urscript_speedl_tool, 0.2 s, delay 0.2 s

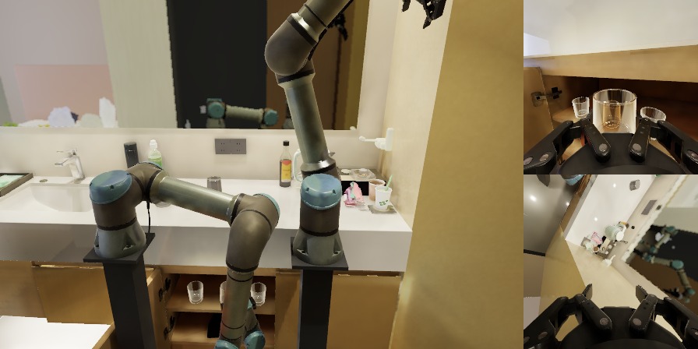R 478 -98 1136, 15 71 69, -52 -54 66, 88. L -120 1013 1178, -31 17 94, 95 0 31, 76. Camera 1156, 0 35 94, 100 0 0

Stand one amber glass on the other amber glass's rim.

speedl(in_tool([0.000, 0.000, 0.000, 0.00, 0.00, 0.00]), a=5) # right
rq_move(0) # right
speedl(in_tool([0.011, 0.004, 0.060, 0.00, 0.00, 0.00]), a=5) # left
rq_move(109) # left
